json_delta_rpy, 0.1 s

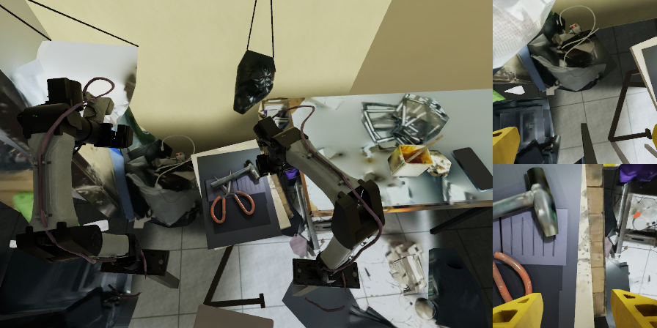R 296 -118 140, 24 6 -97, 33 -94 2, 46. L 277 354 301, 46 -1 -89, -1 -100 1, 94. Camera -159 -50 947, 50 2 -86, 6 -100 1

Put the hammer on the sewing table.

{"right": {"position": {"x": 2.3, "y": 12.7, "z": -7.5}, "rotation": {"roll": 0.0, "pitch": 0.0, "yaw": -7.7}}}
